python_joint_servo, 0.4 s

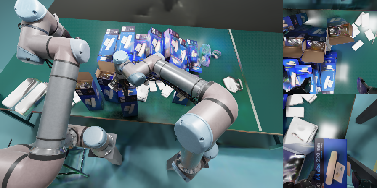R joints 133 -76 95 -108 -90 -60, 325 184 384, 0 0 -100, -97 -25 0, 71. L joints 87 -119 97 -94 -87 -1, 370 434 688, 46 4 -89, -1 100 3, 87. Camera -194 46 1226, 51 3 -86, 9 -100 2
right.servo_j([2.327, -1.334, 1.651, -1.879, -1.576, -1.054])
right.gripper.move(0.071)
left.servo_j([1.526, -2.078, 1.684, -1.638, -1.513, -0.025])
left.gripper.move(0.087)

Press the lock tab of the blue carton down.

right.servo_j([2.326, -1.378, 1.719, -1.903, -1.576, -1.051])
right.gripper.move(0.044)
